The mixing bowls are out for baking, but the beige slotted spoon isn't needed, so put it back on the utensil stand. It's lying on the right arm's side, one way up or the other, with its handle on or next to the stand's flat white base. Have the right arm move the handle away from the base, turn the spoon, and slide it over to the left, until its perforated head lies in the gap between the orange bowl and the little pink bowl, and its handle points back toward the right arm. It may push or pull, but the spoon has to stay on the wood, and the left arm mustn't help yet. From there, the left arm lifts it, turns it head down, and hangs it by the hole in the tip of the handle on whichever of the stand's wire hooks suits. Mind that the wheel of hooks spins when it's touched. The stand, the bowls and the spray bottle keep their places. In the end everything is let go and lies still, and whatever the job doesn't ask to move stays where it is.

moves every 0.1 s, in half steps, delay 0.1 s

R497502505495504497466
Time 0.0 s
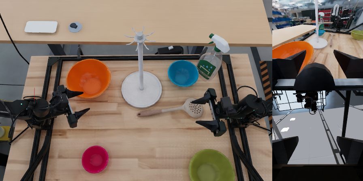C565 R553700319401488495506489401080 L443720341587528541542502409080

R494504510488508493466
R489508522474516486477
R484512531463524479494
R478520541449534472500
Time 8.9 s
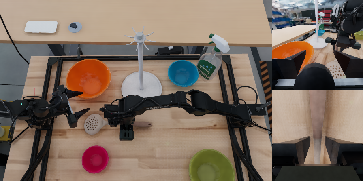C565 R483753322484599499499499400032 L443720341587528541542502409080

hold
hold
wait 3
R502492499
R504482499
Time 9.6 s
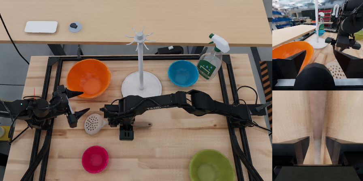C565 R484753322484599499499499400033 L443720341587528541542502409080

R510454499501500504500 L505500497500502506470
R518434499500500506500 L513502494497504511470
R542418501500500515500 L530502488494506524481
R563410502499498521500 L545504482491508536500
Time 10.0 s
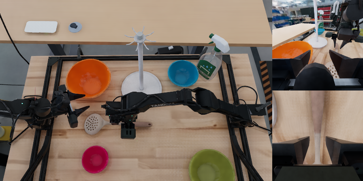C565 R487743322481598499499499400033 L444720340586534539540504408052

R591418500500498529500 L566504474488512549500
R608428502501500535500 L580508472486514557500
R616442502501500541500 L588512472488514561500
R616446502499500544500 L590516474488514563500
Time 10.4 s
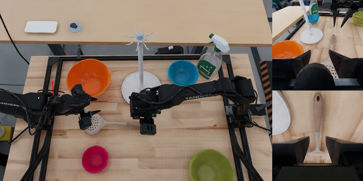C565 R508725323457590499500499400033 L460722334567570527528510405051

R614446500500500546500 L595520475488514561500
R612442501501500549500 L597526474485514560500
R606444502501500549500 L598528473484514556500
R602446502499498550500 L601526477486514556500
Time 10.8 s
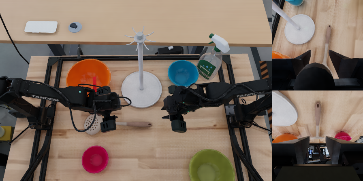C565 R530713323430571499501499400033 L479727329534593514514510401051

R583458500499500542500 L601530475485516554500
R566466501499500535500 L597536476485516552500
R544480501500500523500 L570552481486512539500
R527488501500500515500 L542564487487510530500
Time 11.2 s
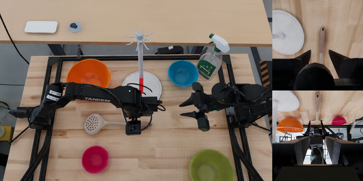C565 R544706323414551499501499400033 L497735324501600502502502400051

R512494499500500506500 L519552493494504516500
L503536497498502507500
L498518501
L500506500
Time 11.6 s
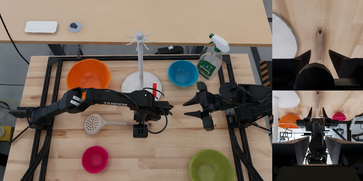C565 R545705323413549498501499400033 L500744323494600500499499400051

hold
hold
hold
hold
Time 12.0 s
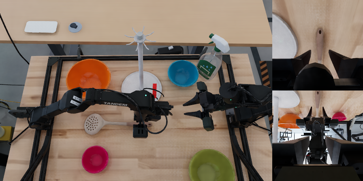C565 R545705323413549498502499400033 L500744323493600500499499400051

L496514499
L494524500
L491540498
L491548496
L493540498
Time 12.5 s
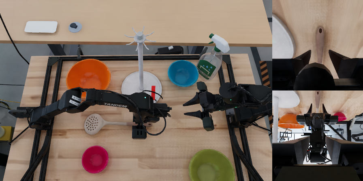C565 R545705323413549498502499400033 L498750323493600500499499400051

L498526501
L502510499500500500460
L500504500500498500460
L500500500500498500461
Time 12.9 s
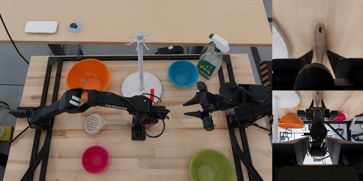C565 R545705323413549498502499400033 L498754323493600500499499400023

L500500500500500500478
L502500499500500500478
L500500500500500500478
hold
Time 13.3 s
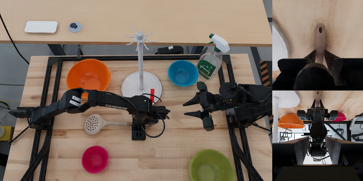C565 R545705323413549498501499400033 L498754323493600500499499400023

hold
hold
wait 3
L500488500
L502476499
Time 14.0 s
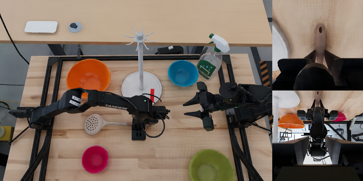C565 R545705323413549498501499400033 L498754323493600500499499400023

L502450501501498496490
L499430504502496491490
L497408511502492477490
L496394516503490466490
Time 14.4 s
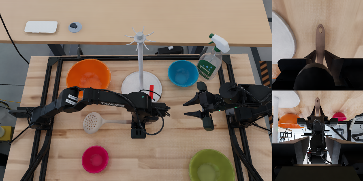C565 R545705323413549498501499400033 L497741323500600500502500400023

L492394523503486458490
L488400526503484451490
L483406527503482449490
L481406530503482449490
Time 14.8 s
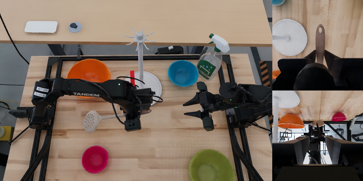C565 R545705323413549498501499400033 L496720328531595504512500401023

L480406532503482449490
L480408532505482449490
L481410530505480449490
L481410530505478449490
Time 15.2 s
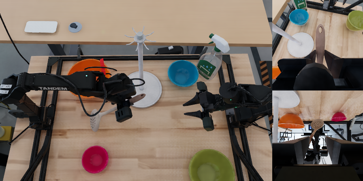C565 R545705323413549498501499400033 L492702335561578513525496403023

L481410530505478449490
L479412530505478449490
L475416540509480448490
L469420548513482449490
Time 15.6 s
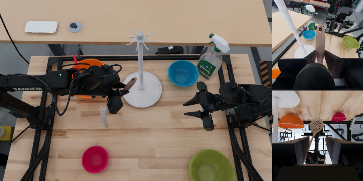C565 R545705323413549498501499400033 L488684341582551526536489408023

L460432560523484454490
L455440570531484461490
L467446569530486473490
L482450563528490482490
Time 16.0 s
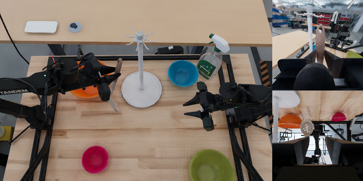C565 R545705323413549498501499400033 L481671354588521542544494410023

L501462541518494489490
L512472522507498496490
L510486506
L503494503
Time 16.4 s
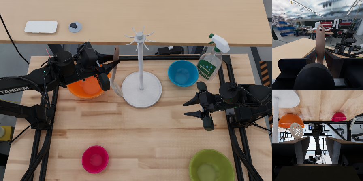C565 R545705323413549498501499400033 L482665360588514546546500411023

L500500500
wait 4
L505500503502498499490
L512500505504494499490
L522500511504494499490
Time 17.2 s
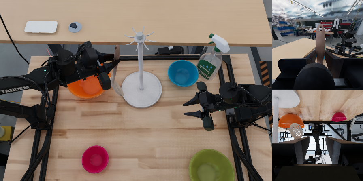C565 R545705323413549498501499400033 L483665360588513546547500412023

L527502516
L525504514
L520502511
L517502510501500498490
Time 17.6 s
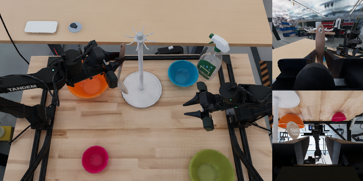C565 R545705323413549498501499400033 L487666363587513548549501413023

L517502510503500495490
L517504510504500493490
L517504510504500493490
L517506508506500492490
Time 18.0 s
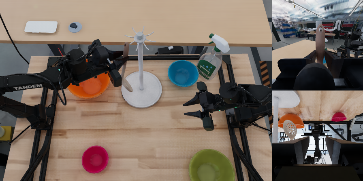C565 R545705323413549498501499400033 L491667365587509549549501413023

L517506508506500490490
L512506507506500490490
L510504506506500490490
L505502503503500495490
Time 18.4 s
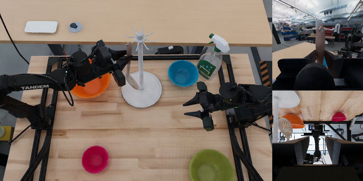C565 R545705323413549498501499400033 L494668367587500549549501413023

hold
hold
hold
hold
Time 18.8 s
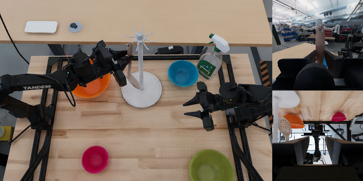C565 R545705323413549498501499400033 L494669367587500549549501413023

L500500500502500499514
L500500500502500499514
L500502500500500500512
hold
hold
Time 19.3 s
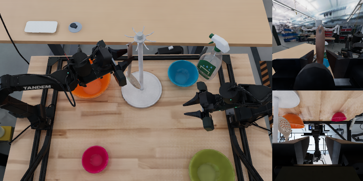C565 R545705323413549498501499400033 L494668367587499549549501413035

hold
hold
L490498494500500500517
L481500491500500500517
L461500477500500500511
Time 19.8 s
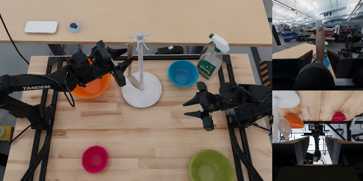C565 R545705323413549498501499400033 L492668366587499549549501413050

L443500466
L431500460
L429502461
L447502471
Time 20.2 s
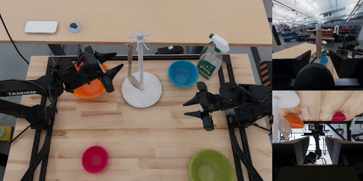C565 R545705323413549498501499400033 L480668358587499548548501413051

L468500480
L485498492
L495500497
hold
